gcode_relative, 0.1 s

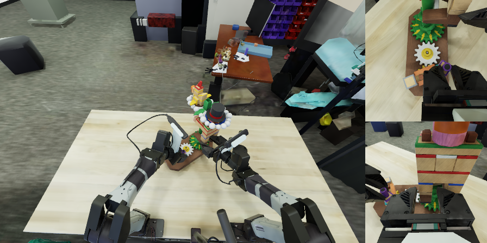R 385 -48 172, 77 60 -21, 61 -79 -1, 47. L 328 72 134, 45 -54 -71, -79 -62 -3, 18. Camera -58 76 865, 63 1 -78, 4 -100 2

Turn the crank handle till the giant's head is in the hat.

T1 G91 G1 X0.0 Y0.0 Z0.6 A0.0 B0.0 C0.0 S45.9
T2 G91 G1 X-4.6 Y4.8 Z0.0 A-0.2 B0.1 C-0.1 S14.7
